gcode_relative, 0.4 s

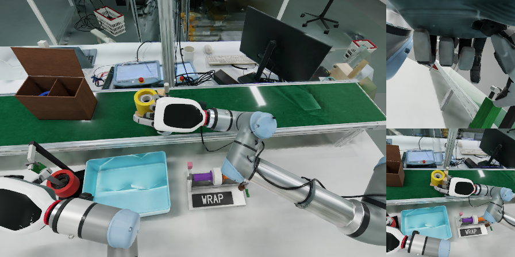R 549 150 278, 18 75 -64, 8 64 76, 96, tips 39 54 200, 46 166 207, 32 113 125, 3 132 142, -23 143 118. L 335 467 268, 78 38 -50, -41 91 4, 40, tips -21 90 196, -24 144 201, -19 114 125, -3 124 104, 16 127 84. Camera 154 25 818, 56 -4 -83, 1 -100 6

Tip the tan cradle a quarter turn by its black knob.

T1 G91 G1 X1.9 Y8.4 Z-7.3 A-0.1 B-0.1 C0.1 S54.8
T1 M100 (thumb) -8.3 26.2 -4.5
T1 M100 (index) -12.9 -23.0 -8.4
T2 G91 G1 X0.0 Y0.0 Z0.0 A0.0 B0.0 C0.0 S47.7
T2 M100 (thumb) -0.3 -0.9 0.4
